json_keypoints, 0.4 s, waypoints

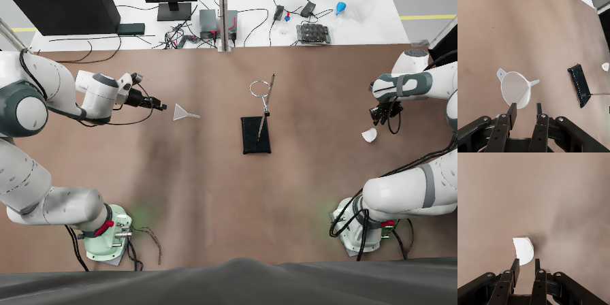R 398 -691 109, -22 -14 -97, 6 -99 13, 26. L 498 317 123, 9 -72 -69, -34 -67 66, 33. Camera -154 22 1054, 40 -1 -91, -3 -100 0
{"right": {"points": [424.4, -674.4, 225.1, 396.4, -667.8, 106.4, 399.0, -713.7, 112.3]}, "left": {"points": [487.1, 403.6, 205.3, 489.4, 299.1, 140.6, 507.5, 334.8, 105.5]}}

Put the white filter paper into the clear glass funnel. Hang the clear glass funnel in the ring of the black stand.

{"right": {"points": [421.2, -679.0, 223.2, 393.9, -674.2, 104.2, 397.2, -720.1, 110.7]}, "left": {"points": [490.0, 400.7, 204.4, 494.0, 296.1, 139.8, 513.0, 332.0, 104.9]}}
